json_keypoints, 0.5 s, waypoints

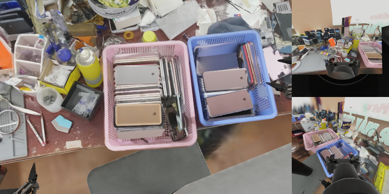R 288 -436 213, 60 42 -68, 62 -78 7, 79. L 293 322 231, 78 -24 -57, -29 -96 0, 89. Camera 126 25 1090, 25 -10 -96, -36 -93 0
{"right": {"points": [216.3, -486.4, 295.1, 257.8, -397.6, 210.0, 319.0, -474.7, 216.7]}, "left": {"points": [198.8, 350.8, 300.0, 276.9, 269.6, 231.4, 308.6, 374.4, 230.9]}}

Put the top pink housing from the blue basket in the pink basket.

{"right": {"points": [238.6, -459.1, 280.8, 218.3, -387.9, 174.4, 309.9, -422.1, 179.1]}}
